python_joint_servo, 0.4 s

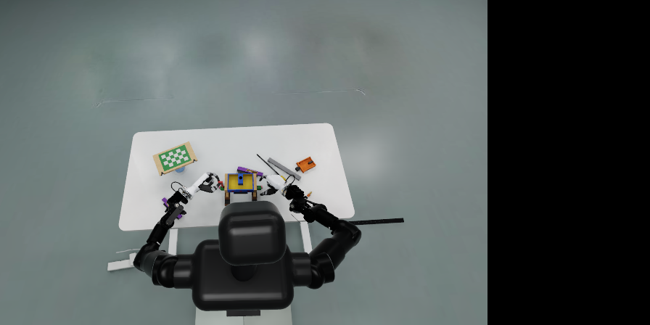R joints 40 -33 22 84 -84 -3 -15, 428 -96 49, -2 85 -53, 100 2 -1, 67, tips -45 109 188, -42 191 201, -49 123 148, -68 130 138, -88 137 128. L joints -15 18 -62 -73 78 -15 -12, 427 110 123, 1 -100 0, 100 1 -2, 6, tips 36 119 188, 39 163 198, 43 125 148, 65 130 140, 85 134 133. Camera -90 -7 1309, 47 0 -88, -1 -100 0
right.servo_j([0.697, -0.582, 0.385, 1.474, -1.472, -0.051, -0.265])
right.gripper.move(0.067)
right.move_thumb(-0.045, 0.109, 0.188)
right.move_index(-0.042, 0.191, 0.201)
right.move_middle(-0.049, 0.123, 0.148)
right.move_ring(-0.068, 0.130, 0.138)
right.move_little(-0.088, 0.137, 0.128)
left.servo_j([-0.266, 0.323, -1.078, -1.278, 1.369, -0.262, -0.208])
left.gripper.move(0.006)
left.move_thumb(0.036, 0.119, 0.188)
left.move_index(0.039, 0.163, 0.198)
left.move_middle(0.043, 0.125, 0.148)
left.move_ring(0.065, 0.130, 0.140)
left.move_little(0.085, 0.134, 0.133)

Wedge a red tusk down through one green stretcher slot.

right.gripper.move(0.073)
right.move_thumb(-0.045, 0.110, 0.188)
right.move_index(-0.042, 0.190, 0.201)
left.servo_j([-0.264, 0.307, -1.069, -1.281, 1.383, -0.244, -0.209])
left.gripper.move(0.000)
left.move_thumb(0.036, 0.118, 0.188)
